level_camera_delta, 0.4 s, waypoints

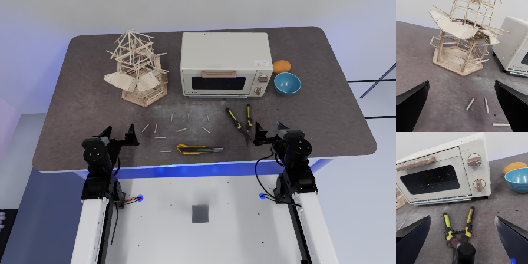R 254 719 416, -26 21 94, 94 29 19, 88. L -288 721 404, 9 20 97, 97 -23 -4, 88. Camera 847, -1 88 47, 100 1 0

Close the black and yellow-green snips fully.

R487499517476498488500
